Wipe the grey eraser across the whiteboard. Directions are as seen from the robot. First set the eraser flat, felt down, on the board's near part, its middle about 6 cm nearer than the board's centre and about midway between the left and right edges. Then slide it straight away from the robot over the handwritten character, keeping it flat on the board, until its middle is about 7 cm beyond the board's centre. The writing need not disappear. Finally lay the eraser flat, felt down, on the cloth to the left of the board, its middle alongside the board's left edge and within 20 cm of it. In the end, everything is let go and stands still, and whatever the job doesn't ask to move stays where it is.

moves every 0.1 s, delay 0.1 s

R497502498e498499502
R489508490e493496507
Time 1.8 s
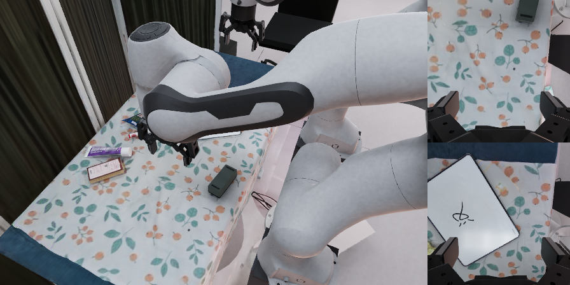C549 R518650484498600503592503462085e628567438 L470654369500600499592500460085e579568323

R477517479500502500500e485491515
R467526466500503500500e475487521
R462532456500503500500e467486523
R463537445500503500500e461487521
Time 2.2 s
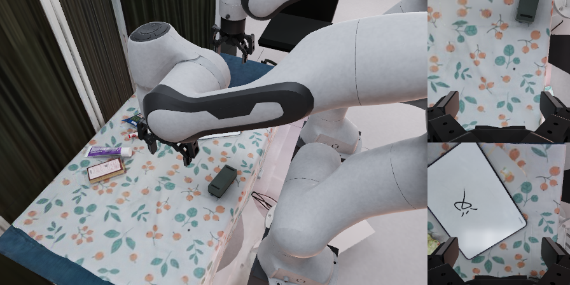C549 R506659471498600503591503459085e619563444 L470654369500600499592500460085e579568323

R466542434500504500500e455488518
R472546425500504500500e450491512
R481548420500504500500e448494505
R491548419499504500500e449498498
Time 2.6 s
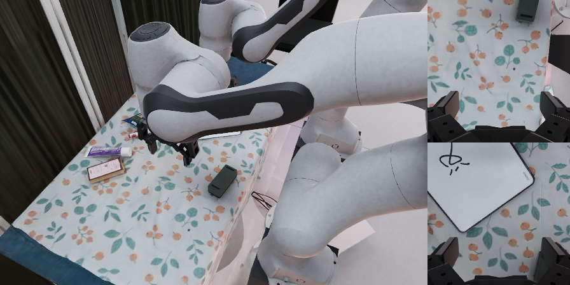C549 R496679439499600503589502454085e601560448 L470654369500600499592500460085e579568323

R501547422499504500500e453501491
R510545427499503500500e458504486
R516540436498503500500e465506483
R517533449498503500500e473506484
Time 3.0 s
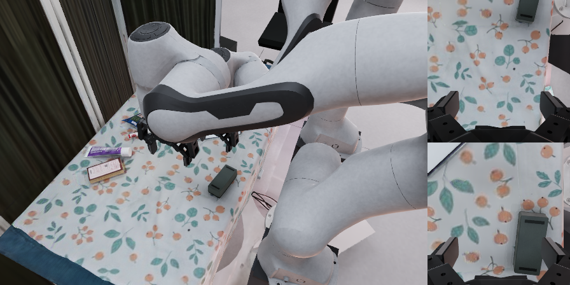C549 R501700405500600501586501449085e582561444 L470654369500600499592500460085e579568323

R515524465e481505487
R509514480e489504492
R503504493e496501497
hold
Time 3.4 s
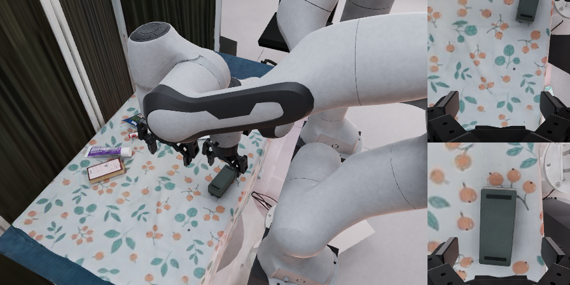C549 R505705397500600500586500448085e577562440 L470654369500600499592500460085e579568323

hold
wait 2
R501509504500502500500
R503516506
R503519506500502500500
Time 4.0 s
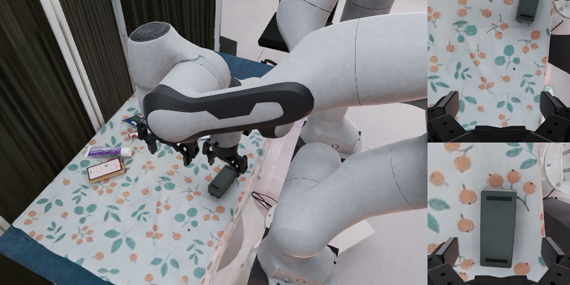C549 R505707399500600500585500447085e576562440 L470654369500600499592500460085e579568323

R501510502
R499506501
R500507502500501500500
R501510503
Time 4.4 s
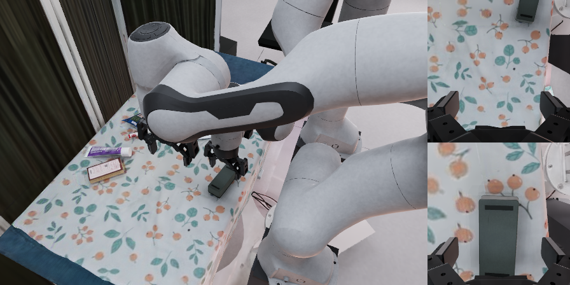C549 R506711400500600500584500445085e573564439 L470654369500600499592500460085e579568323

R501509502
R501507502500501500500
R501505501
R500505501500501501500
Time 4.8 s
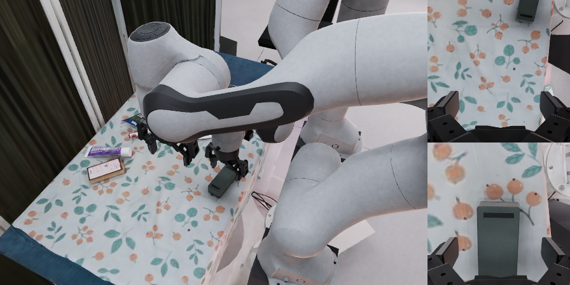C549 R506714401501600500583500444085e570564439 L470654369500600499592500460085e579568323

R500506501
R501505501
R500503500
hold
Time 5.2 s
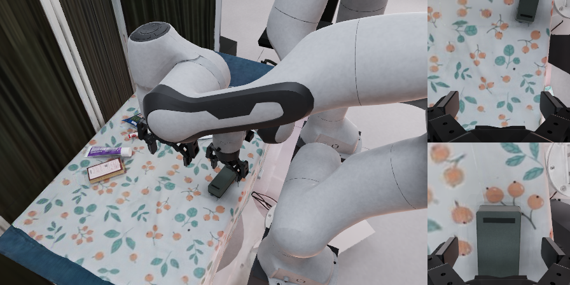C549 R507715401500600500583500444085e569565438 L470654369500600499592500460085e579568323

hold
hold
R500503499500501500460
R500506499500501500460
R499506500500500500460
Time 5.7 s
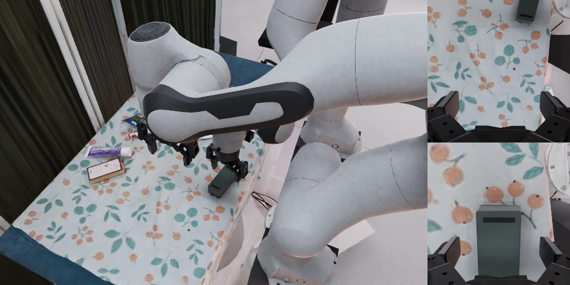C549 R507717401500600500582500443067e569565438 L470654369500600499592500460085e579568323

R499503500500500500460
R499500500500500500460
R500500499500500500460
R501501499500500500460
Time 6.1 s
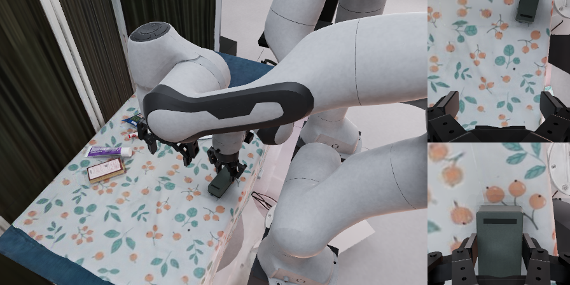C549 R506717401500600500582500443042e568565438 L470654369500600499592500460085e579568323

R501500500500500500460
R501492500500500500460
R501483500500500499460
R500468501
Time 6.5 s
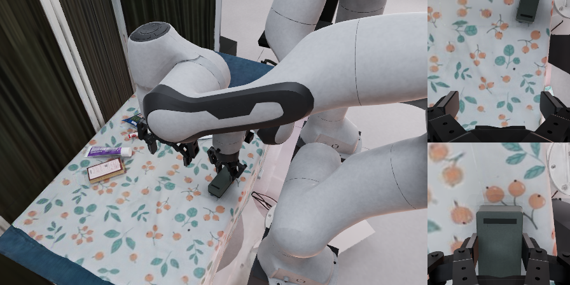C549 R506714401500600500582500443041e571564439 L470654369500600499592500460085e579568323

R500460503
R500466509
R501477513
R501491509
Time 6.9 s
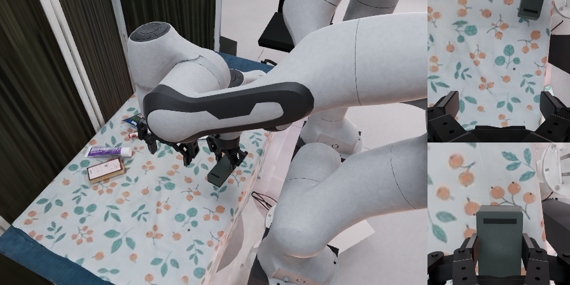C549 R506701404500600501582500443041e582561443 L470654369500600499592500460085e579568323

R500497503
hold
hold
hold
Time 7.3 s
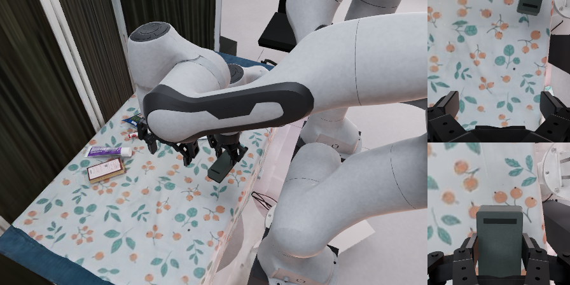C549 R506700405500600500582500443041e585560444 L470654369500600499592500460085e579568323

R499500509499493500490
R499500519499485500490
R498499527500483501490
R498499526500483501490
R498499524500483500490
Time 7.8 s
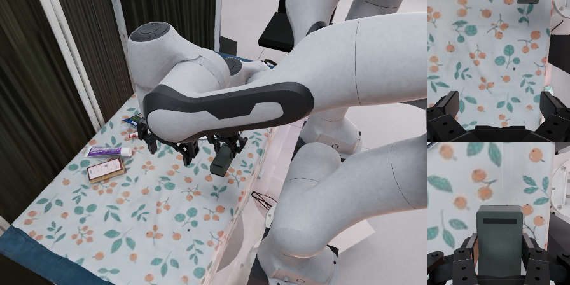C549 R506700413500600500594500465041e586560446 L470654369500600499592500460085e579568323

R497500525500483500490
R497499526500482500490
R499499525500482501490
R498499526499483501490
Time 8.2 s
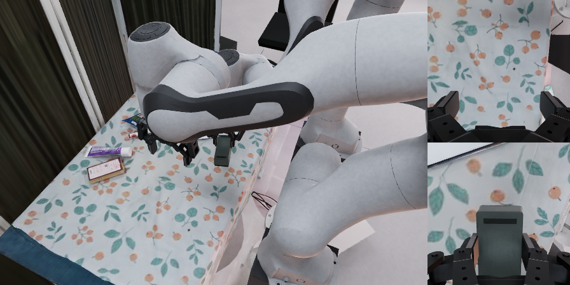C549 R505700424501600500600499492041e587560448 L470654369500600499592500460085e579568323

R498499525500483500490
R498499525500482500490
R498498525500482500490
R498499526500483500490
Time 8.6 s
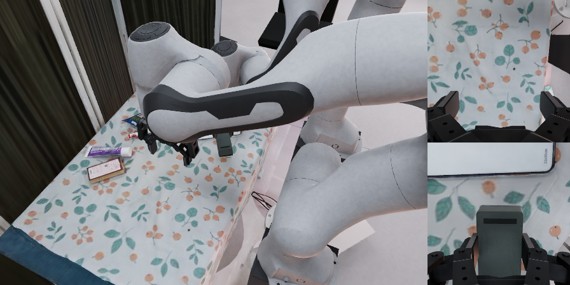C549 R504700434500600500598500519041e588560451 L470654369500600499592500460085e579568323

R498499526500483500490
R498499525500482500490
R498499525500482500490
R499499526500483500490
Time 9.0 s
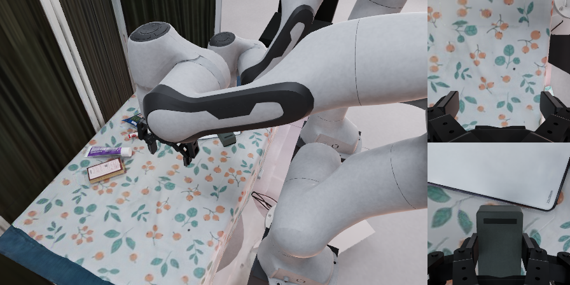C549 R503700446501600500588499548041e589560453 L470654369500600499592500460085e579568323

R498499525500483500490
R498499525500482501490
R498499525500482500490
R498499526500483500490
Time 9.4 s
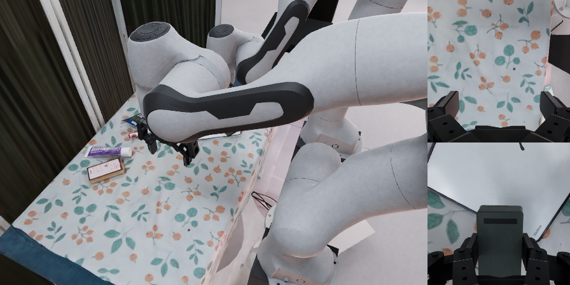C549 R502700455500600500574500567041e588560455 L470654369500600499592500460085e579568323

R497499526500483500490
R497500525500482500490
R498501525500482500490
R497500525500483500490
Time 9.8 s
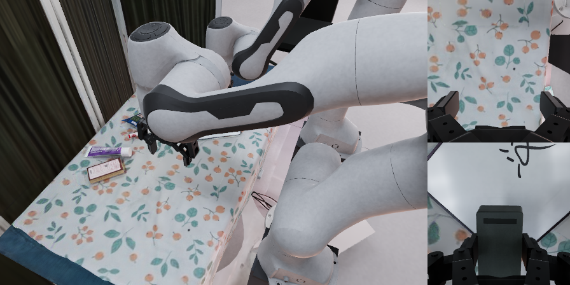C549 R501700465500600500553500585042e588560457 L470654369500600499592500460085e579568323

R497499526500483500490
R498501525500482500490
R498502524500482500490
R498504521500483500490
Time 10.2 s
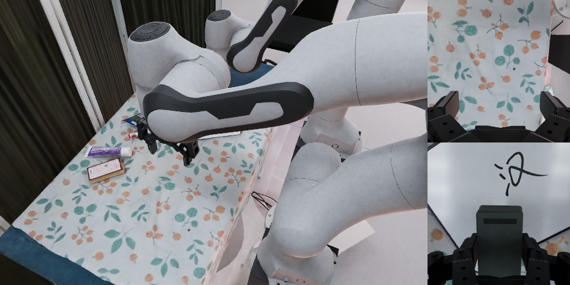C549 R501700476500600500528500596042e585560458 L470654369500600499592500460085e579568323

R497506519500483500490
R497511516500486500490
R497514515500490500490
R498518510500495500490
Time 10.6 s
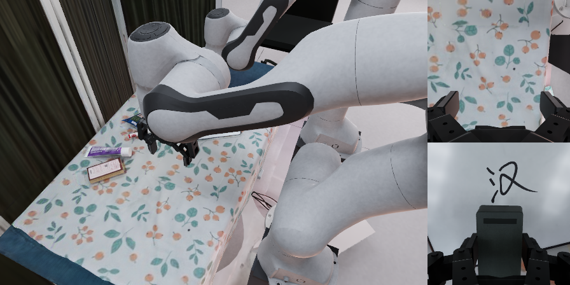C549 R500704483501600500508500600042e579561458 L470654369500600499592500460085e579568323

R498519507
R498517504
R498513502
R498509500
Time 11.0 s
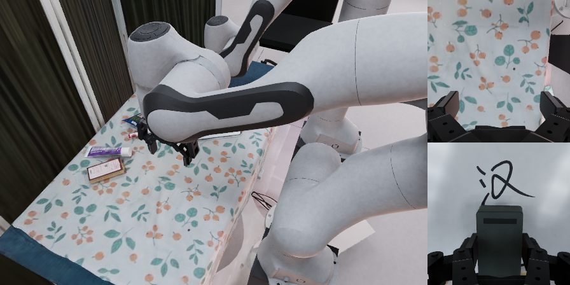C549 R500712485501600500507500600042e570563456 L470654369500600499592500460085e579568323

R499508500
R499508501
R499506501
R498504501
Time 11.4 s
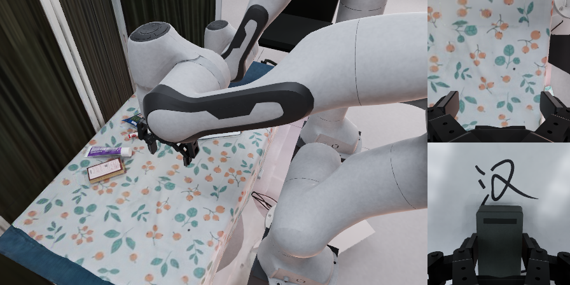C549 R500714485501600500507500600042e567565456 L470654369500600499592500460085e579568323

R498503501
R499504501
R500504500
R499503500
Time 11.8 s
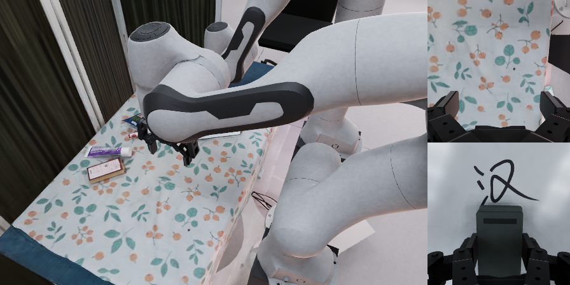C549 R500716485501600500507500600042e566565455 L470654369500600499592500460085e579568323

R499503500
R500503501
R500503501
R500503501
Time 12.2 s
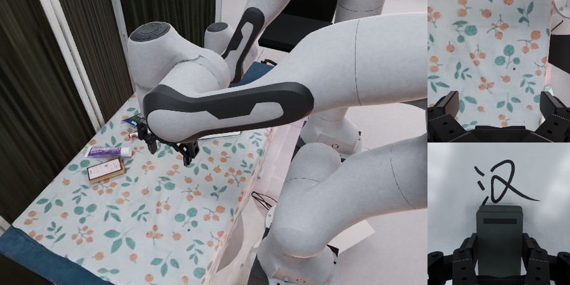C549 R499716485500600500507500600042e565565455 L470654369500600499592500460085e579568323

R500503501
R500503501
R500503501
R500503501
R500503501
R500503501
R500502501
R500502501
R500502501
R500502501
R498501501500500502490
R496499501501500503490
R492499501
R488499500500500502490
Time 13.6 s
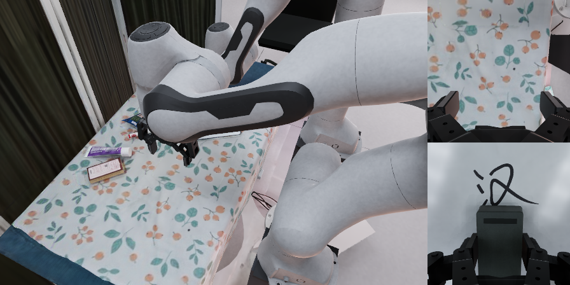C549 R498716485498600500507500600042e564566455 L470654369500600499592500460085e579568323

R482500501
R480501502500499501490
R476501503500499501490
R474500502500500502490
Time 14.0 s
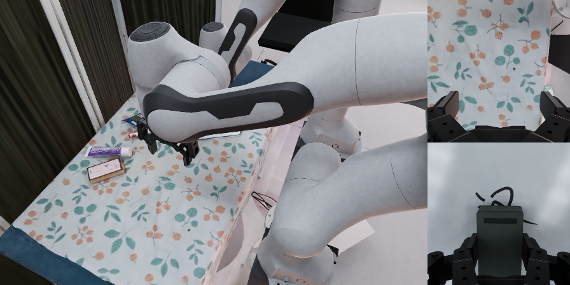C549 R490715486495600501506500600041e561567454 L470654369500600499592500460085e579568323

R474500502
R474501502500500501490
R474501502500500501490
R476500502500500502490
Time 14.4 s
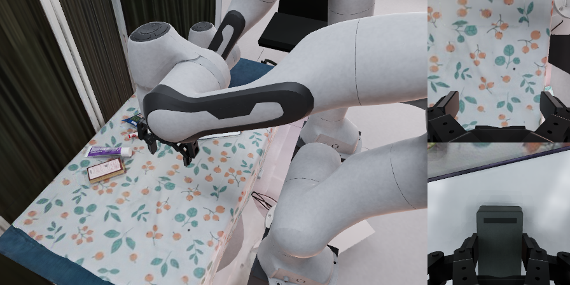C549 R479715487493600501506499600041e555570454 L470654369500600499592500460085e579568323

R485500501
R488500501
R488500502
R486500502500500501490
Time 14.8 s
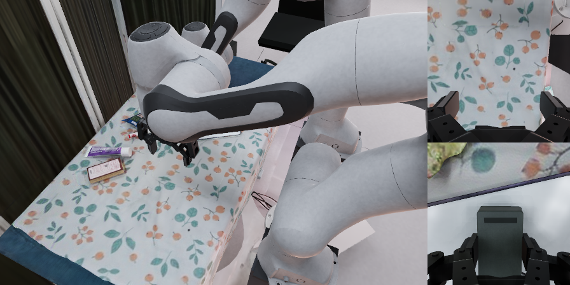C549 R473715487492600501506500600041e552572454 L470654369500600499592500460085e579568323

R491501501
R494501500
R493500501
R491500501500500501490
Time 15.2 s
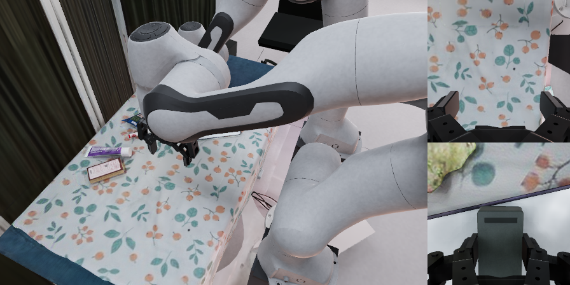C549 R469715487491600501506499600042e550573454 L470654369500600499592500460085e579568323

R492500501
R493501500500500502490
R494501501
R497501501
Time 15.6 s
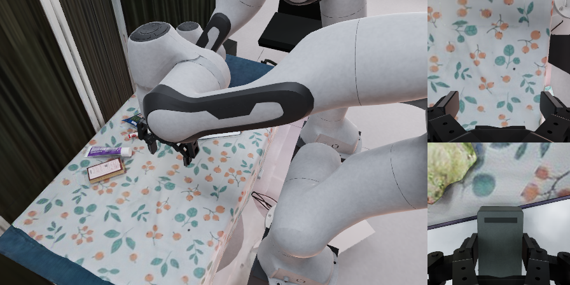C549 R467715487489599501506500600042e549574454 L470654369500600499592500460085e579568323

R498501501
hold
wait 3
R499490500
R500479500
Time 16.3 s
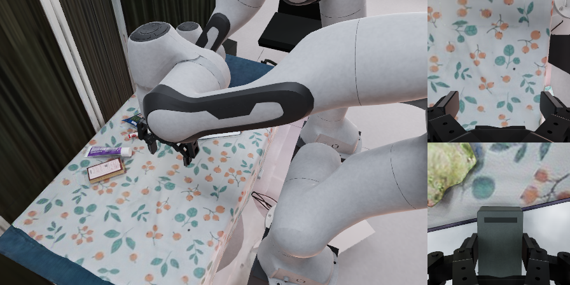C549 R466715487489599501506500600042e551573454 L470654369500600499592500460085e579568323

R503465494
R506459487
R508472476
R509486470
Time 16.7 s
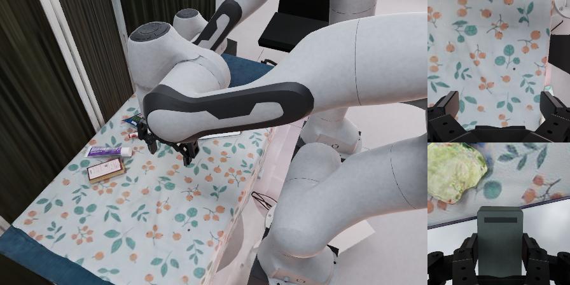C549 R467700482489599500506500600042e559568453 L470654369500600499592500460085e579568323

R510498467
R509498467
R509497468
R509498468500501499490
